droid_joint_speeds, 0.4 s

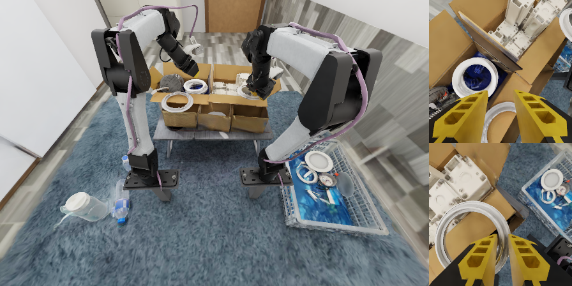R joints 15 78 75 -75 21 63, 270 -217 448, 29 -29 -91, -77 -64 -4, 16. L joints -12 113 116 -74 29 39, 409 65 471, 17 -53 -83, -83 -53 16, 39. Camera -248 -3 799, 61 -3 -79, -3 -100 2

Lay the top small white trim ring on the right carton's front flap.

[-0.03, 0.05, -0.14, 0.20, -0.01, -0.03, 0.90, -0.04, 0.07, -0.06, 0.17, -0.06, 0.04, 0.59]
